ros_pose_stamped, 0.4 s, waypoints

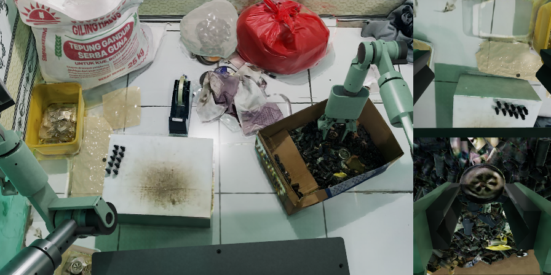R 553 -378 62, -23 3 -97, -13 -99 0, 34. L 413 455 290, 2 0 -100, 100 2 2, 75. Camera 13 37 1355, 40 -2 -92, -6 -100 0
right_pose: {position: {x: 0.5532, y: -0.3781, z: 0.0623}, orientation: {x: -0.991, y: 0.067, z: 0.118, w: 0.008}}
right_gripper: {position: 0.0341}
left_pose: {position: {x: 0.4127, y: 0.4548, z: 0.2899}, orientation: {x: 0.701, y: 0.713, z: 0.007, w: 0.005}}
left_gripper: {position: 0.0754}

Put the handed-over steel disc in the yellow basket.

right_pose: {position: {x: 0.5498, y: -0.3771, z: 0.0906}, orientation: {x: -0.989, y: 0.074, z: 0.124, w: 0.008}}
right_gripper: {position: 0.0303}
left_pose: {position: {x: 0.4224, y: 0.4304, z: 0.2926}, orientation: {x: 0.701, y: 0.713, z: -0.021, w: 0.026}}
left_gripper: {position: 0.0486}
